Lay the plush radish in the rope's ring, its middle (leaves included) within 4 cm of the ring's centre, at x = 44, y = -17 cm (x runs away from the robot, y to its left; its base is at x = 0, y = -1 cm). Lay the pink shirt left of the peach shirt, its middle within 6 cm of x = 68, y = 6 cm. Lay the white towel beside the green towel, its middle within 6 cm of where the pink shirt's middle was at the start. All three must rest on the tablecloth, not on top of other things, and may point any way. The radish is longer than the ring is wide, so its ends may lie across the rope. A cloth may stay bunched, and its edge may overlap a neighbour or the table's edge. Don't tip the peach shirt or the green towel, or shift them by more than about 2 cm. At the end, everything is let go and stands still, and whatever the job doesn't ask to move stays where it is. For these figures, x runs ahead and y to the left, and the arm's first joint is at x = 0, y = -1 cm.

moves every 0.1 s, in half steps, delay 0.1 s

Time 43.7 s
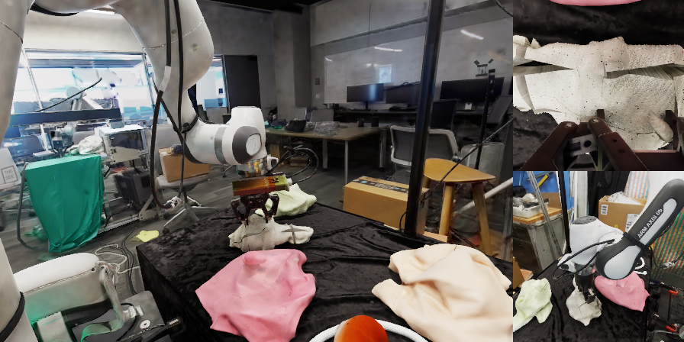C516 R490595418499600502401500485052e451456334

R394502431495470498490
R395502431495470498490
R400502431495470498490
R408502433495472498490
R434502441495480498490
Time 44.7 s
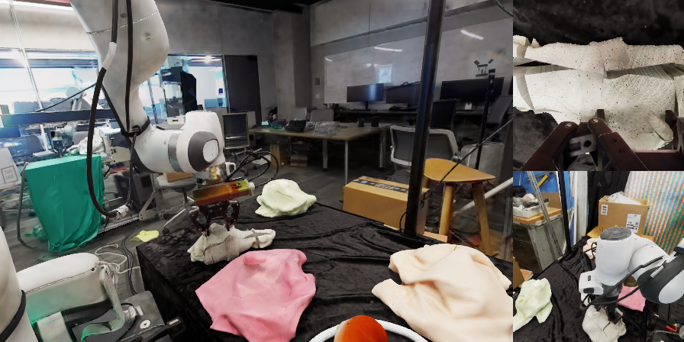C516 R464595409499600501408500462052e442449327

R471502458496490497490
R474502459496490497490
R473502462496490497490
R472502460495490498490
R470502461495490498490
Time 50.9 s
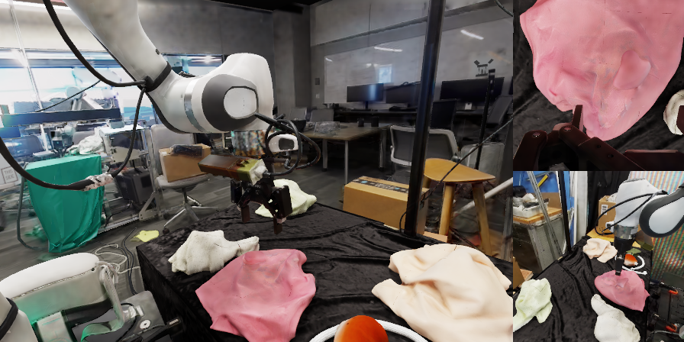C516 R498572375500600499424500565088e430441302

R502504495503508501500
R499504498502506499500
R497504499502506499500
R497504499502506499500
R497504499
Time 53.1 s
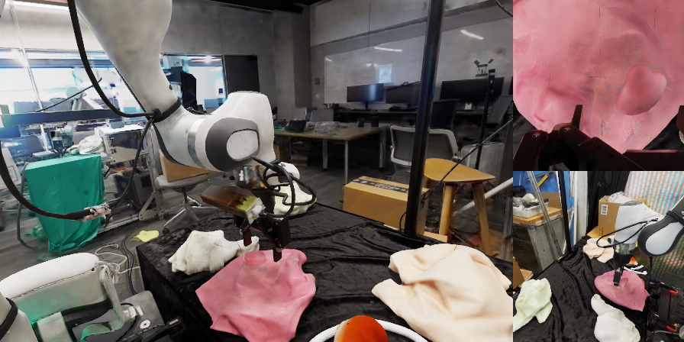C516 R497588375500600501427499569088e439444310

R502532504
R504528503
R504526503
R503526501
R503526501
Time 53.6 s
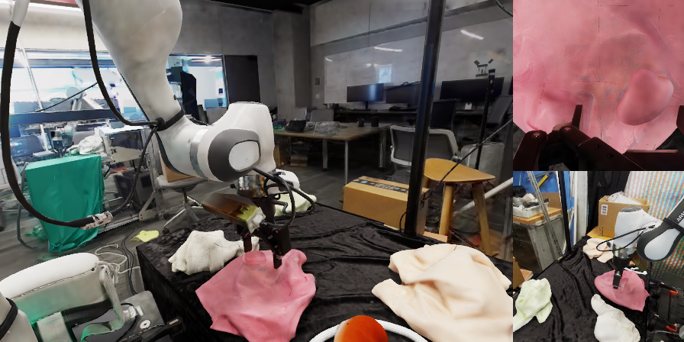C516 R497592375500600501427499569088e442445313

R504522500
R504516500
R504512500
R504508500
R504506500
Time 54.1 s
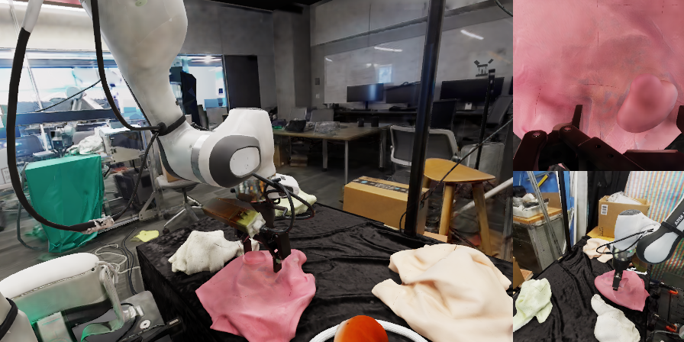C516 R496594375500600501427499568088e444446314

R505506502498498501460
R505504502500498500460
R505502502500498500460
R505502502500500500460
R504500500500500500460
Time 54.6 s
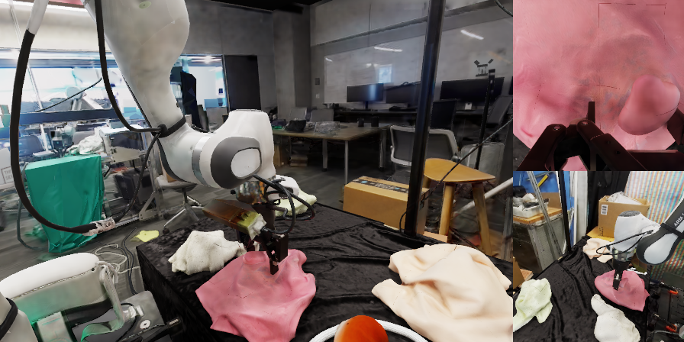C516 R497595375500600500427500568057e445446315

R503500501500500500460
R501502497498500501460
R499502498498500501460
R499502498498500501460
R499502498499500503460
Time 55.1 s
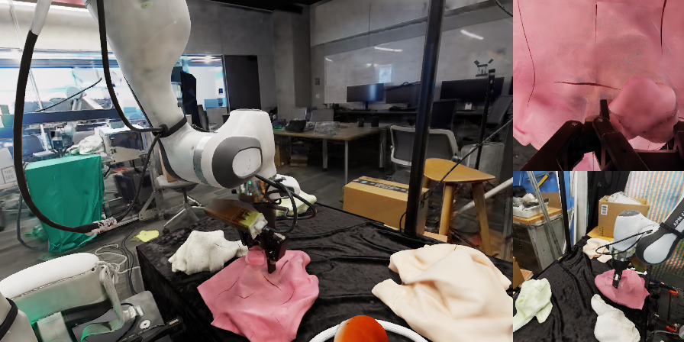C516 R497595376500600500426500568045e445446315

hold
hold
hold
hold
hold
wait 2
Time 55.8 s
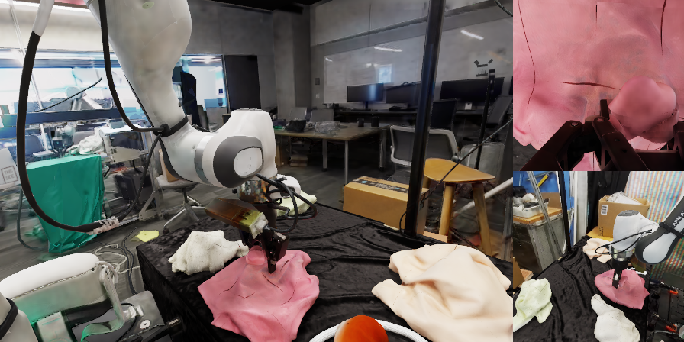C516 R497595376500600500427500568045e445446315

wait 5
R518500514
R539498530500502500490
R563498547
R578498560
R579498562502502499490
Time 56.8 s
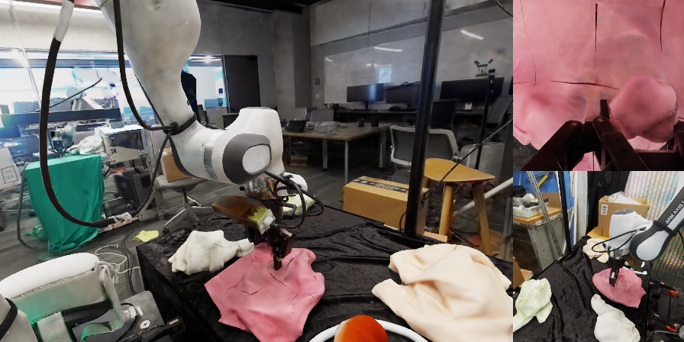C516 R502595378499600500428500569045e448447317

R582498565
R583498566
R580498564499500498490
R582500565
R584500568499500498490
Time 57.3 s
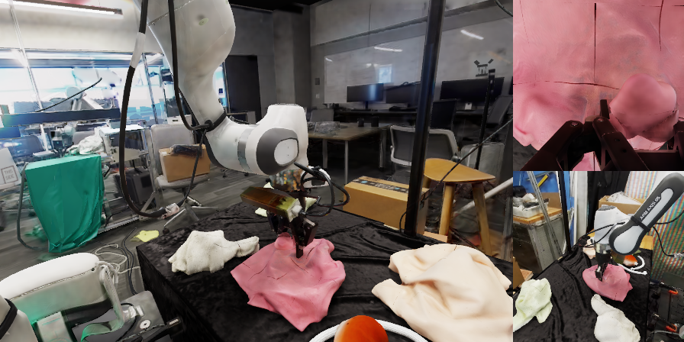C516 R517595389499600500430499571045e457453323

R582500565
R583500566
R586500567499500498490
R583500566
R586500567
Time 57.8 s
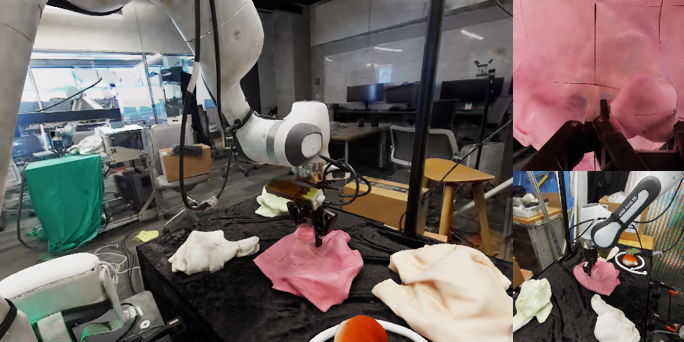C516 R531594399498600500431499573045e465460329

R583500566
R580502564500500496490
R557502550
R548502544
R541500540
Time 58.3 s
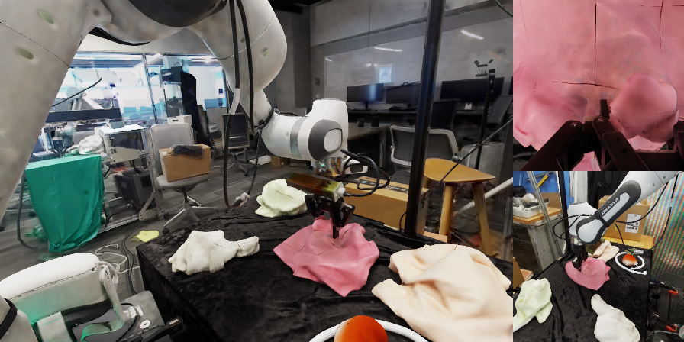C516 R542595406498600500432499573045e471467334

R539500539
R537500535
R530500530
R525500528
R523500524
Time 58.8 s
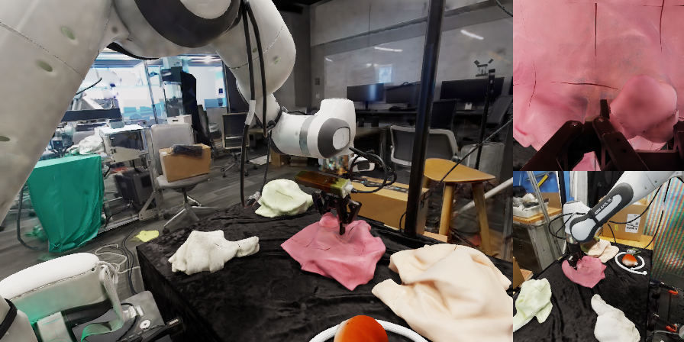C516 R548595410498600500433499574045e474472336

R523500524
R523500524
R524500526
R518500524
R514500520
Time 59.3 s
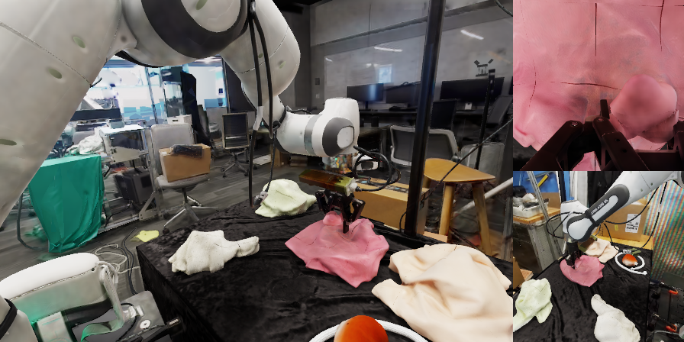C516 R551595412498600500433499574045e476474338

R510500517
R507498514
R504498513
R504498513498498496540
R503498512498498496540
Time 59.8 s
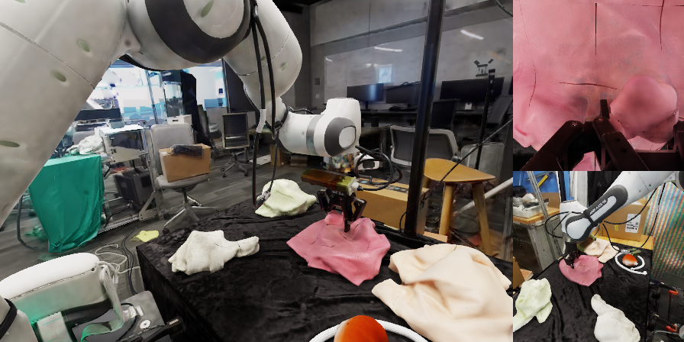C516 R552595413498600500432498574045e476476338

R503498510498498496540
R501496506499498498535
R500494504499500498527
R500494500499500498519
R502496495500502500510
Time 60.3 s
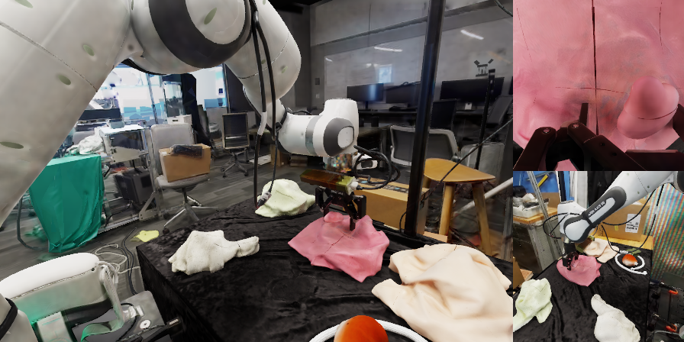C516 R552595415499600500431500573083e476477339

R500496496
R500494496
R497494499
R497494499
R497494499
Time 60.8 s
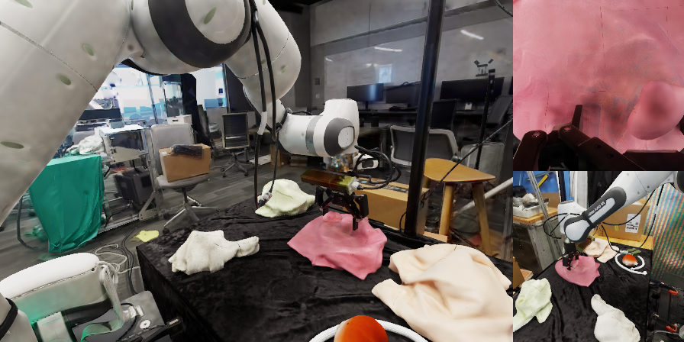C516 R553595414500600500431500573088e476477339

R496496500
R496496500
R496496500
R496496500
R496496500
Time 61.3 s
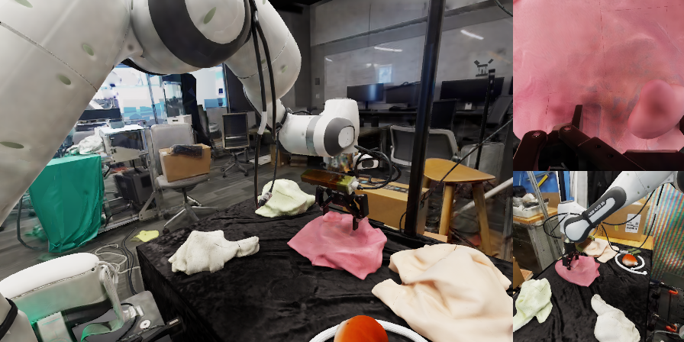C516 R553595414500600500432500573088e476477339

R496498500
R496500500
R496500500
R496500500
R496500500
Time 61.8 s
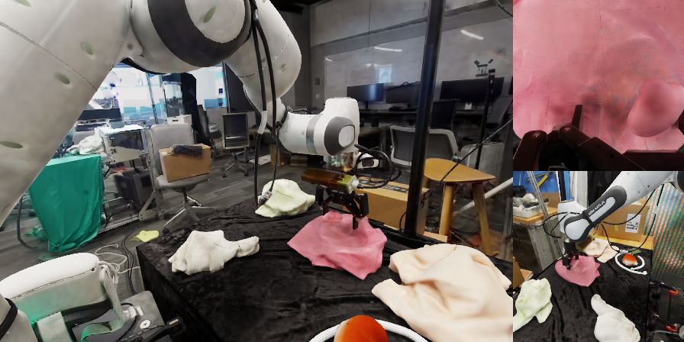C516 R552595414499600500432500573088e476476339

R497500499
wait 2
R497466499
R499430498
R496396497
R496376497
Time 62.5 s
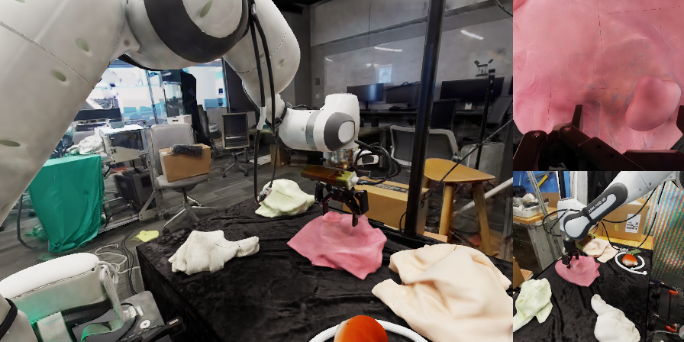C516 R552588414499600500432500573088e474473337

R488370493
R481374487
R468384480
R457394472
R466430476
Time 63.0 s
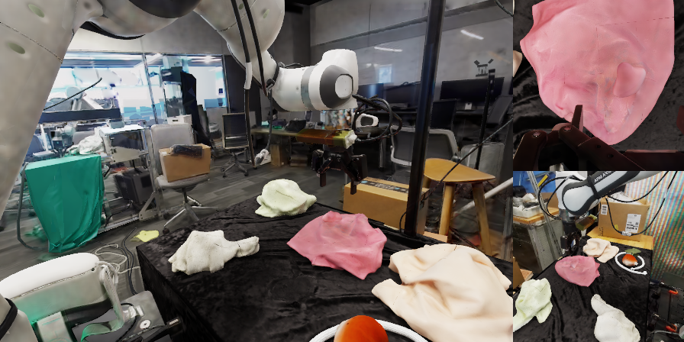C516 R550566413499600500432499574088e468464333

R478464482
R490492489
R498508496
R503512501
R505508502
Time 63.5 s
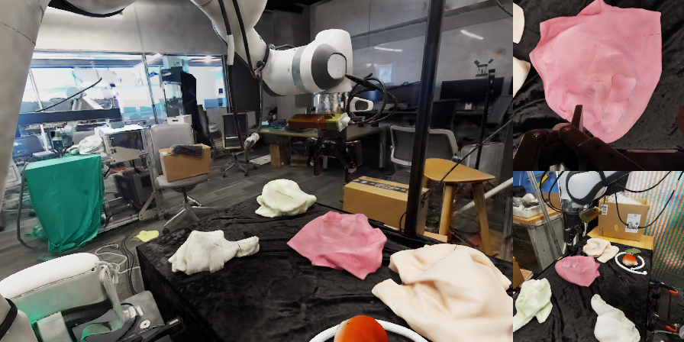C516 R545559410499600499432500573088e464459329

R507504505
R510502506
R508502507
R507502505
R507504505
R504504505
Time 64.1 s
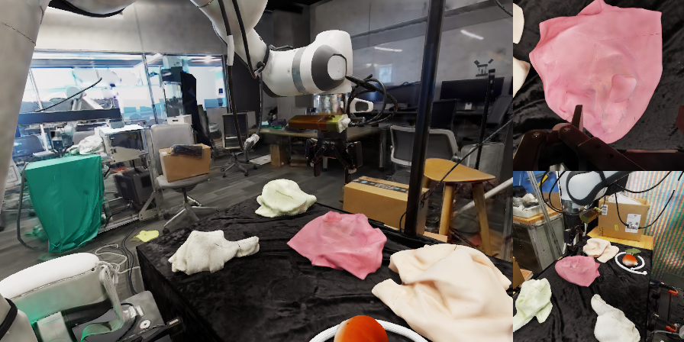C516 R545559410499600500432499574088e464459329

R504502503
hold
hold
hold
hold
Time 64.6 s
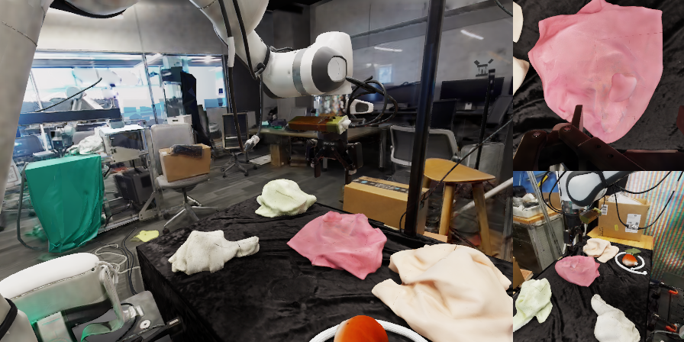C516 R546560410499600500432499573088e464459329

hold
hold
hold
hold
hold
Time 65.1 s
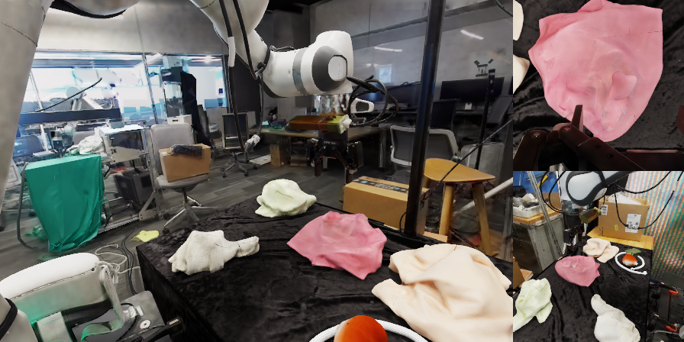C516 R546559410499600500432499573088e464459329

hold
hold
hold
hold
hold
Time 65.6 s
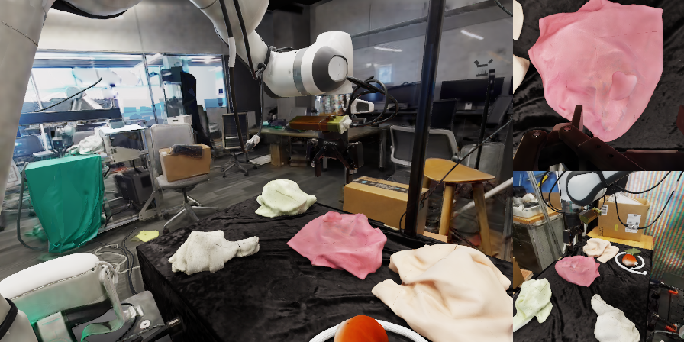C516 R546560410499600500432499573088e464459329

done
